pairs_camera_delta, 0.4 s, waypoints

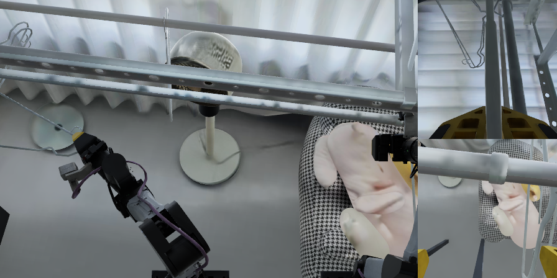R 458 19 1240, 1 -5 100, 100 -1 -1, 94. L -339 -3 1338, -73 -62 30, -1 -43 -91, 6. Camera 1445, 0 -43 -90

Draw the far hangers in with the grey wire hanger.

R: position x=+0 y=+0 z=+0 | L: position x=-10 y=+18 z=-9 rotation rx=+0.5 ry=+0.6 rz=+3.7 grip=-6
